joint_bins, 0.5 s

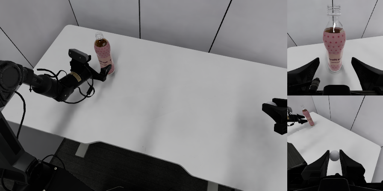R joints -28 77 -58 54 65 -89, 326 -304 266, 60 52 -61, 65 -76 0, 28. L joints 4 111 -37 20 -53 -6, 452 283 103, 92 -21 -32, -22 -97 -1, 96. Camera 20 -39 696, 48 14 -86, 28 -96 0

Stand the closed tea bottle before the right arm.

128 128 128 128 128 128 0 121 149 98 122 137 128 249
